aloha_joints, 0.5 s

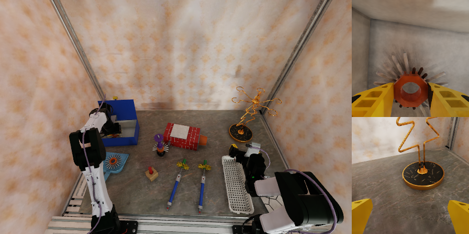R joints 2 90 14 61 9 10, 368 -316 109, 96 -12 -25, -16 -98 -13, 93. L joints 19 132 111 -54 0 2, 490 444 56, 25 7 -97, 24 -97 -1, 40. Camera -86 24 823, 69 3 -72, 4 -100 -1
[0.339, 2.311, 1.938, -0.936, -0.004, 0.035, 0.43, 0.036, 1.564, 0.244, 1.068, 0.159, 0.183, 1.00]

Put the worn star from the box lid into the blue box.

[0.358, 2.332, 1.878, -0.817, 0.014, 0.070, 0.31, 0.036, 1.564, 0.244, 1.068, 0.159, 0.183, 1.00]
